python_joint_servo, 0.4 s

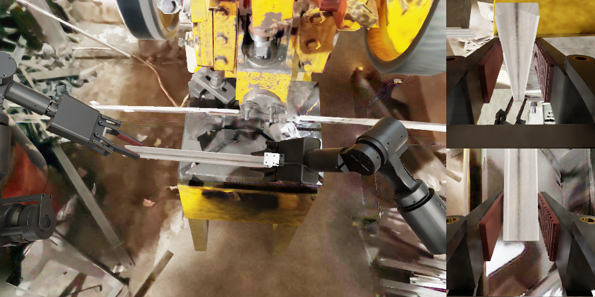R joints -77 78 82 -116 34 77 -48, 465 -71 53, 39 47 -80, 91 -3 42, 30. L joints 43 95 -131 -69 -36 110 -95, 486 250 42, -4 -76 -65, 100 -6 0, 28. Camera -16 -18 935, 50 4 -86, 7 -100 0
right.servo_j([-1.347, 1.357, 1.427, -2.024, 0.587, 1.350, -0.836])
right.gripper.move(0.030)
left.servo_j([0.752, 1.660, -2.291, -1.206, -0.632, 1.919, -1.666])
left.gripper.move(0.028)

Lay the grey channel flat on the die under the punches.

right.servo_j([-1.369, 1.325, 1.468, -2.053, 0.648, 1.346, -0.846])
right.gripper.move(0.000)
left.servo_j([0.733, 1.677, -2.262, -1.276, -0.618, 1.958, -1.736])
left.gripper.move(0.001)
